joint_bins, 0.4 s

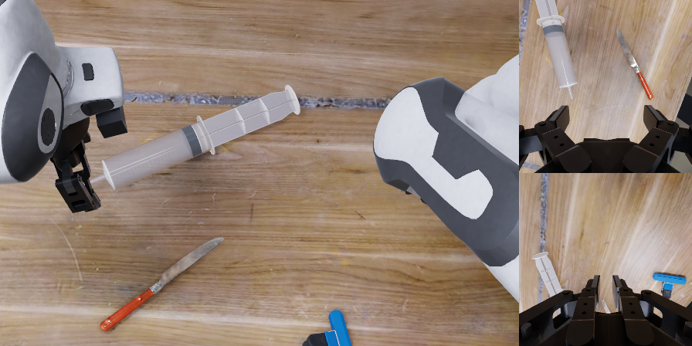R joints 13 -2 -10 -136 27 143 9, 533 -190 216, 19 29 -94, -93 -27 -26, 16. L joints -1 1 -2 -130 -7 133 31, 525 201 217, 3 -10 -99, -96 -26 0, 85. Camera 83 -23 1047, 47 2 -88, 3 -100 0

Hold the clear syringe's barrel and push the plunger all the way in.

127 164 130 159 168 129 83 1 127 161 128 156 125 136 115 255
